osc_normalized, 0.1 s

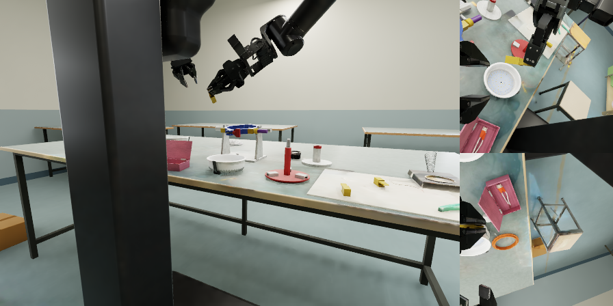R 234 5 288, -30 77 -57, 25 64 73, 4. L 278 133 331, -29 -65 -70, -64 68 -37, 35. Camera -479 -451 212, 87 47 -18, 47 -88 0

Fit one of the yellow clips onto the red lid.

[0.011, 0.050, 0.026, 0.030, -0.011, 0.039, 1.00, 0.022, -0.010, 0.006, -0.021, -0.011, -0.026, 0.33]
